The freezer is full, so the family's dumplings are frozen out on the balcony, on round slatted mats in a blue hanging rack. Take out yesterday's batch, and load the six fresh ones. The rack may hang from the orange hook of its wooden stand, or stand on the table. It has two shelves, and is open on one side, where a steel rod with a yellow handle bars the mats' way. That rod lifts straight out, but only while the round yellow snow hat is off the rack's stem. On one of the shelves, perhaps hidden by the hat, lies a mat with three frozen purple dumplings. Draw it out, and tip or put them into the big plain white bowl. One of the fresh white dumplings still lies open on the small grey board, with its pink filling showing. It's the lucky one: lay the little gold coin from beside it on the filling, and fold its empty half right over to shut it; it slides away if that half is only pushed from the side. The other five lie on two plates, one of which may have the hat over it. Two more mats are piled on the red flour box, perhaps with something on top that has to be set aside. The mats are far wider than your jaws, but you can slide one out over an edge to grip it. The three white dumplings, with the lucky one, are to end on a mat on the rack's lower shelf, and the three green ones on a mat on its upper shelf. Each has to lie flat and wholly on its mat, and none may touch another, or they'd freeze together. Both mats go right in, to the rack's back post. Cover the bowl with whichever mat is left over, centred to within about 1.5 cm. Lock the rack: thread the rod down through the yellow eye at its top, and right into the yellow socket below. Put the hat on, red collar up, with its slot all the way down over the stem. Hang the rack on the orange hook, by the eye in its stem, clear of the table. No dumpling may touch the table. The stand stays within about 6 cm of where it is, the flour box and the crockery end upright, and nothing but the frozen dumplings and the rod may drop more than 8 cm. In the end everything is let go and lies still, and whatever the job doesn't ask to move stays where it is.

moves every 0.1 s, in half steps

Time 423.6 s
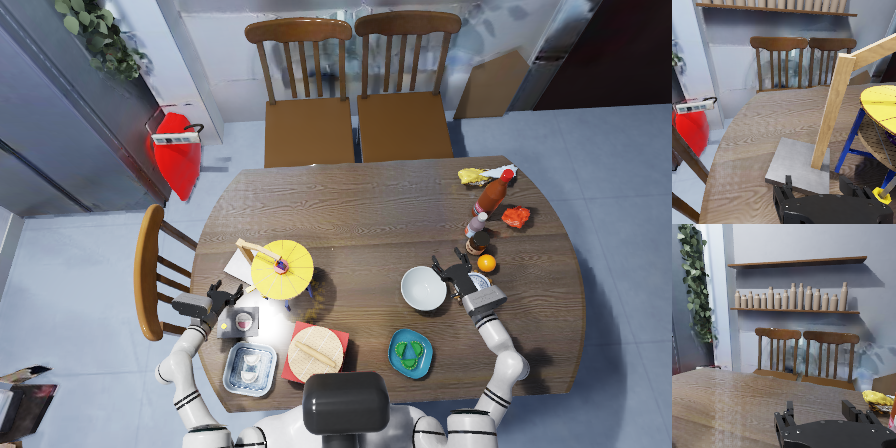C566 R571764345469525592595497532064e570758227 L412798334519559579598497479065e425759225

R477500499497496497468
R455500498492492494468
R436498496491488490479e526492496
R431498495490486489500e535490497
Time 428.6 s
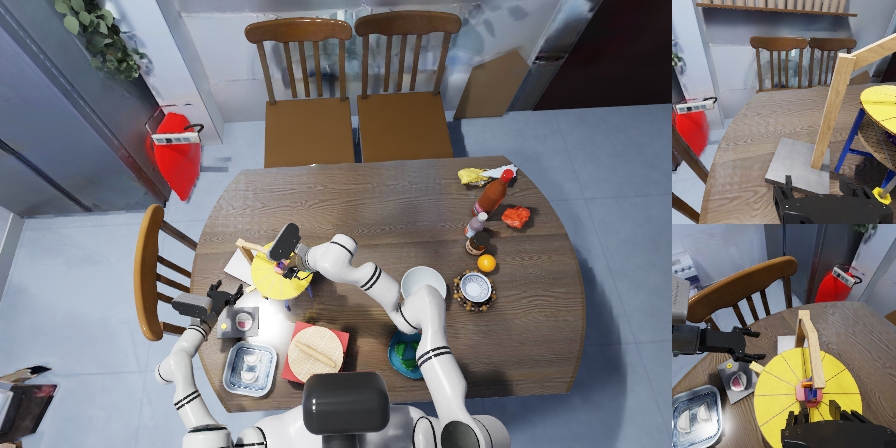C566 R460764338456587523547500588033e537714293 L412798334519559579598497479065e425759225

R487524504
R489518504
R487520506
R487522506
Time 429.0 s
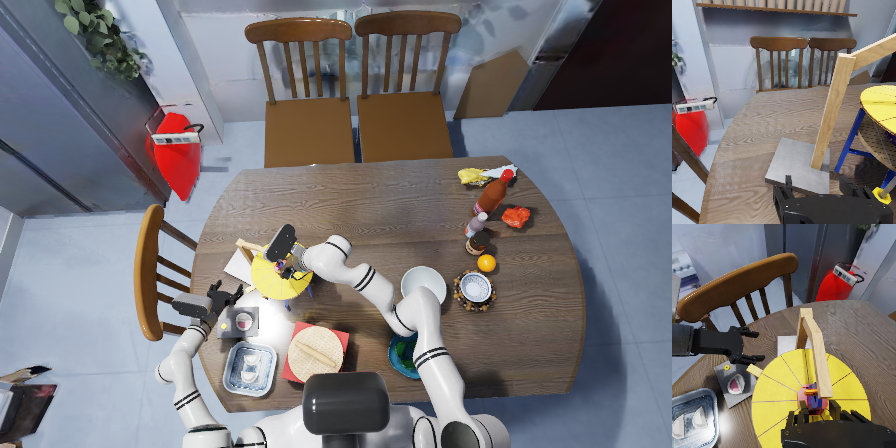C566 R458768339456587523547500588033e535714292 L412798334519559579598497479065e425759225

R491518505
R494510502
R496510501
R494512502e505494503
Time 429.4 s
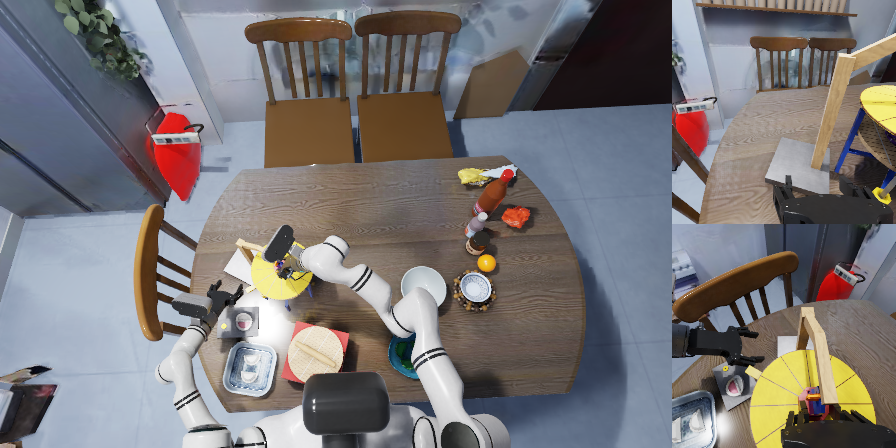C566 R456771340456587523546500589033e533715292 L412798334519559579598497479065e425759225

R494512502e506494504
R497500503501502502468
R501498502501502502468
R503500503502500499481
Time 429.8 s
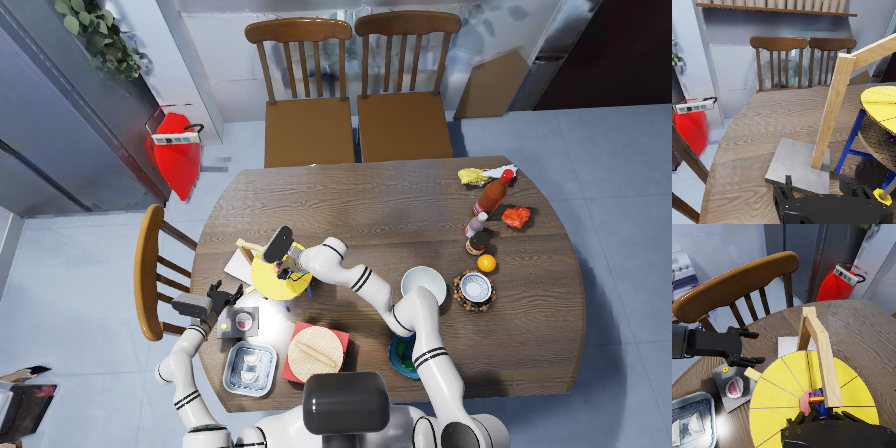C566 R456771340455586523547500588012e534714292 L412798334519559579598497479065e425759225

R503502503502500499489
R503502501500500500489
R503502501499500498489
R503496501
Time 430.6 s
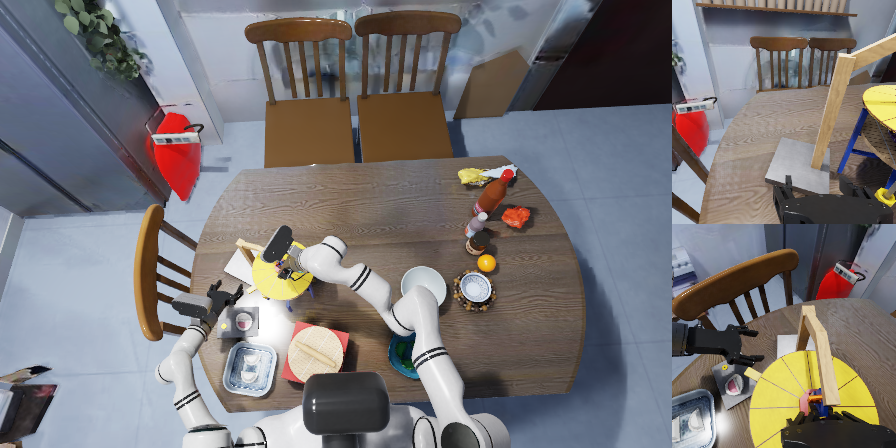C566 R456771340457587523546500589012e533713292 L412798334519559579598497479065e425759225

R497494503
R497494503
R497494503
R497494503
R497494503
R497494503
R497494503
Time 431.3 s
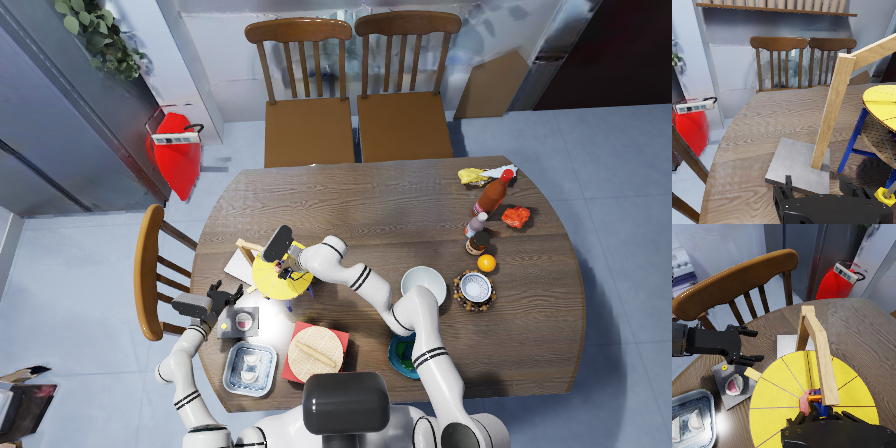C566 R456771340456587523547500588012e533713292 L412798334519559579598497479065e425759225

R496494501
R498496501
hold
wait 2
R501496508
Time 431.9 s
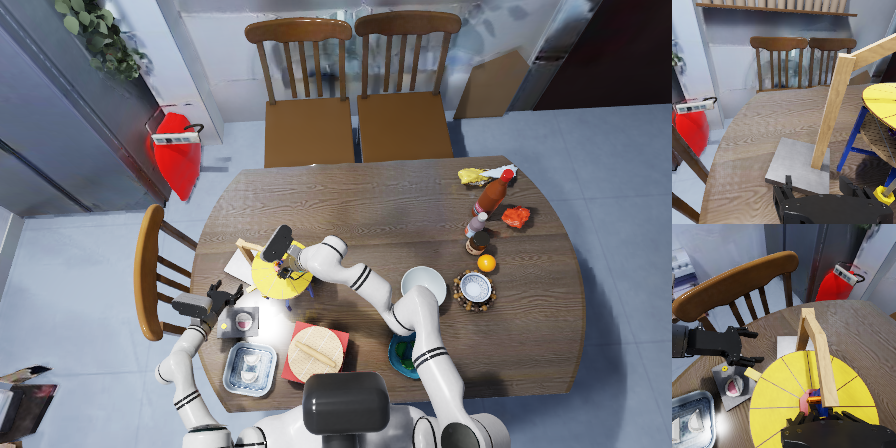C566 R456770340456587523546500589012e533713292 L412798334519559579598497479065e425759225

R503494516
R506490519
R508490518
R516492530
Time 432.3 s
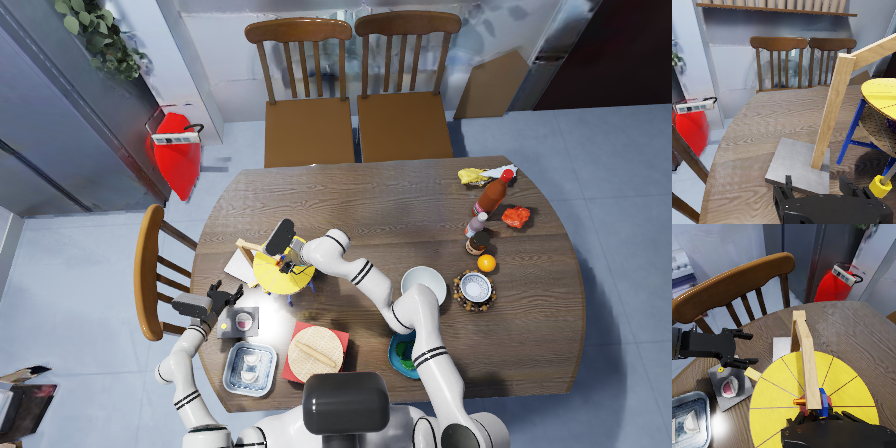C566 R457769343456587523546500589012e533710293 L412798334519559579598497479065e425759225

R524494541
R545496517500490500490
R560500489500478500490
R558508483497482499490
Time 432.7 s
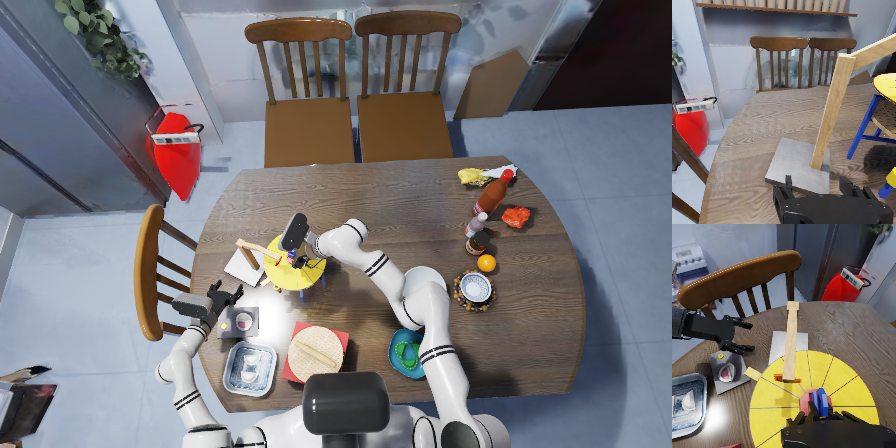C566 R467768346454587519537499593012e540711295 L412798334519559579598497479065e425759225

R560508485497482499490
R560504476498476501490
R563508480498480501490
R563508480500478500490
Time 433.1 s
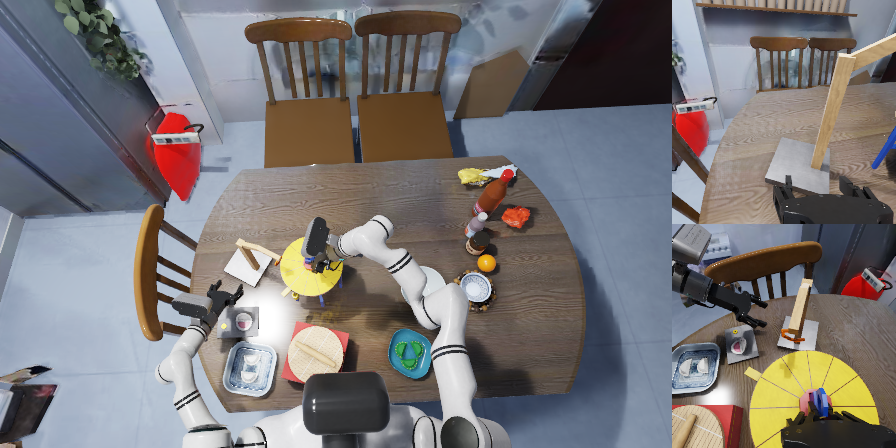C566 R477769342452587512523499597012e549714295 L412798334519559579598497479065e425759225

R566506477498474501490
R562506478498478501490
R562506478498480501490
R563506475498476501490
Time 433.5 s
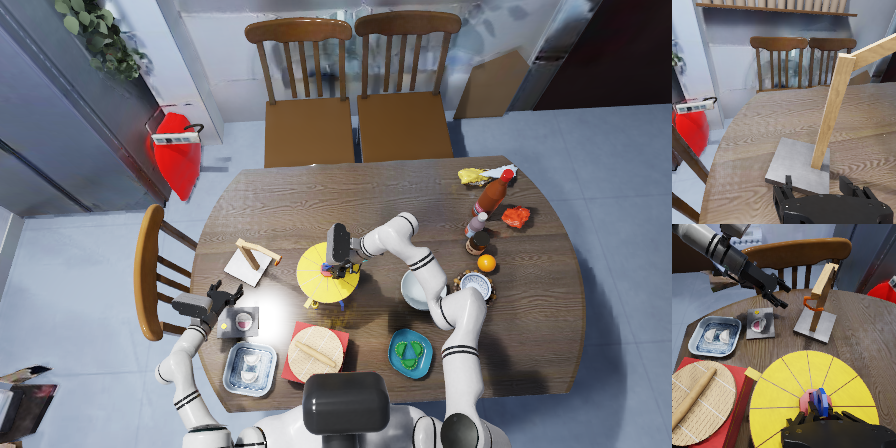C566 R491770337450587502501499600012e559716295 L412798334519559579598497479065e425759225

R560506478497478499490
R560504478497478499490
R565504473498476501490
R562506476498480501490
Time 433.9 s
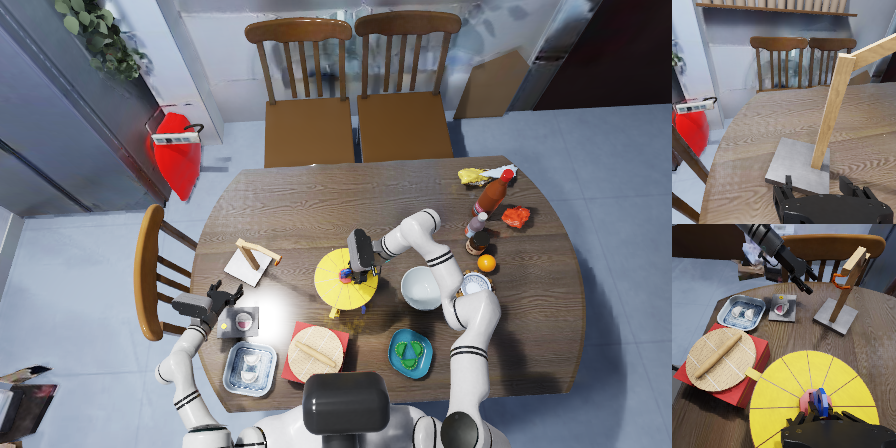C566 R504771333451587493484499599012e566716294 L412798334519559579598497479065e425759225

R562506476498478501490
R563504473498474501490
R552504479497482499490
R535510484497488499490
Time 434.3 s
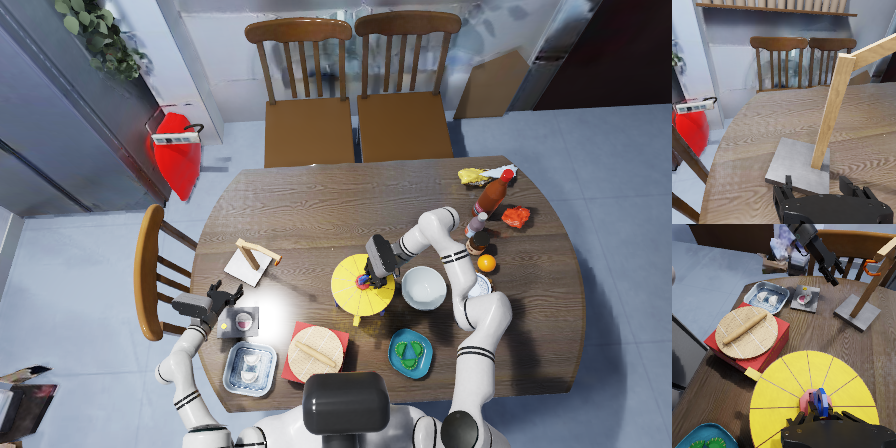C566 R515772329453587486469499595012e571715293 L412798334519559579598497479065e425759225

R527518485498490501490
R517520488496494501490
R506516494
R498508494498500501521
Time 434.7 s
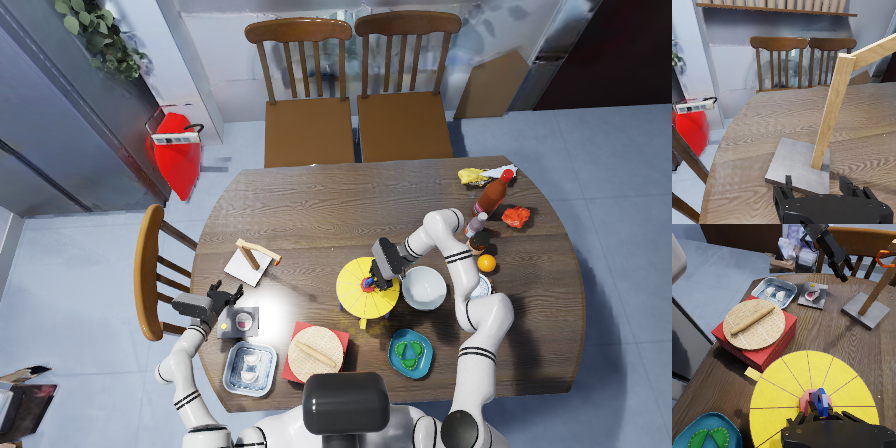C566 R518775328453587484465499594013e572716293 L412798334519559579598497479065e425759225

R496504495499500498521
R500504494497500499517
R503506495
R503504495
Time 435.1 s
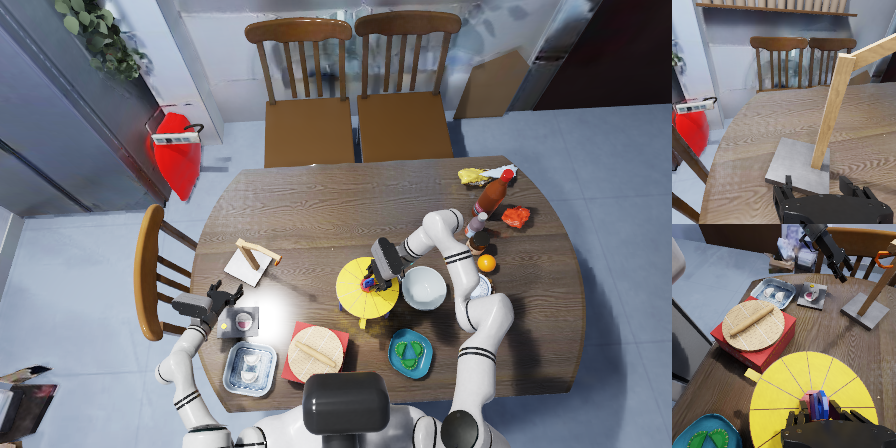C566 R518775328453587484465499594032e572716293 L412798334519559579598497479065e425759225

R501504496
R500504494
R510492497
R516478499
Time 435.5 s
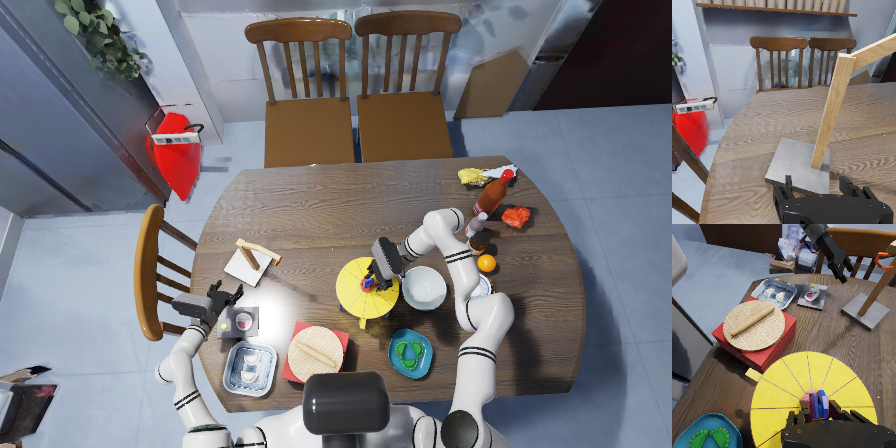C566 R518775328453587484465499594032e572715293 L412798334519559579598497479065e425759225

R522466503
R525460505
R520468504
R513478502
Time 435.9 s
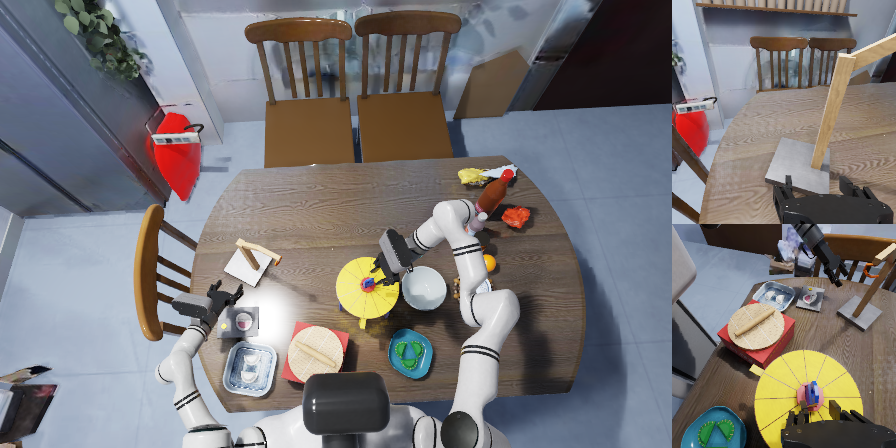C566 R523767330453587484465499594032e573710294 L412798334519559579598497479065e425759225

R508492498
R504498494
R503502495
R503504495
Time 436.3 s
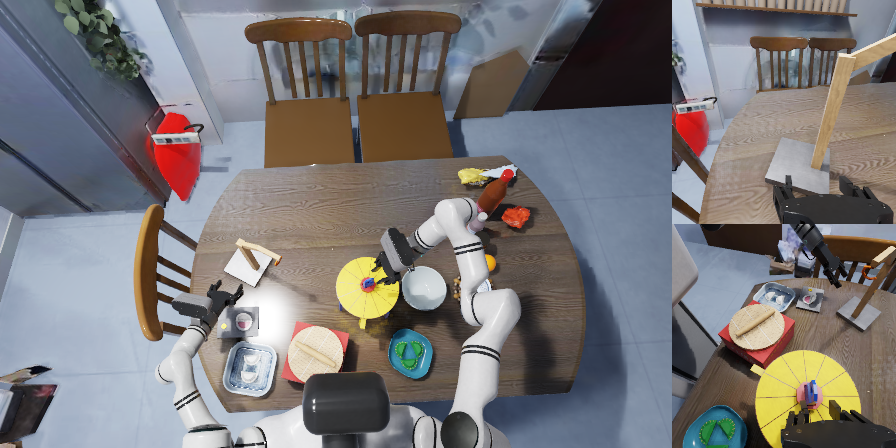C566 R523766330453587484465499594032e573709294 L412798334519559579598497479065e425759225

R503504495
R503504495
R503504495
R503504495
R503504495
R501504497
hold
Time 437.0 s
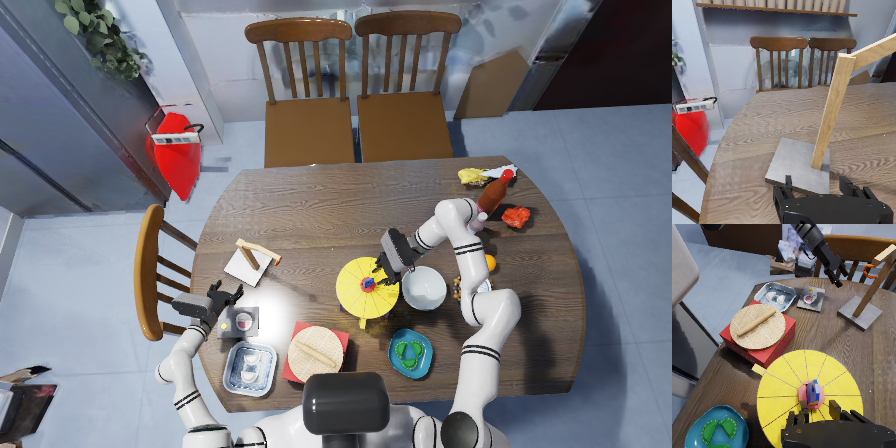C566 R523766329453587483465500594032e573709294 L412798334519559579598497479065e425759225

hold
hold
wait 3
R500500500501508502528
R500500500501516502528
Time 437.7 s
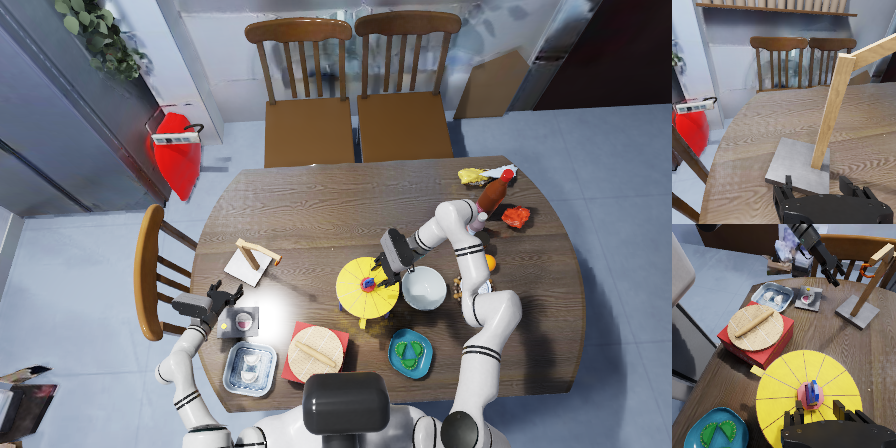C566 R523766329453587485469499595050e575711293 L412798334519559579598497479065e425759225

R501502497499526504518
R499502498500534506500
R503506495500536506500
R502508493500536506500
